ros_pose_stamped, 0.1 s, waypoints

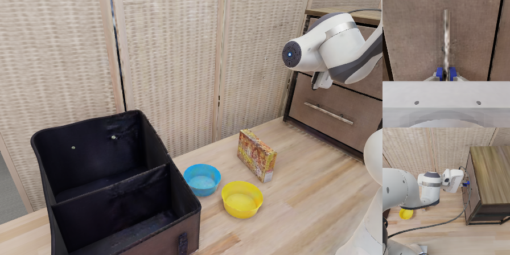R 392 -374 351, 3 -99 -17, 0 17 -99, 10. Camera -69 515 588, 73 -46 -51, -53 -85 1
pose: {position: {x: 0.3924, y: -0.3745, z: 0.3513}, orientation: {x: -0.007, y: 0.764, z: -0.645, w: 0.010}}
gripper: {position: 0.0096}

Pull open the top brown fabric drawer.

pose: {position: {x: 0.3911, y: -0.3385, z: 0.3513}, orientation: {x: -0.010, y: 0.766, z: -0.643, w: 0.008}}
gripper: {position: 0.0000}
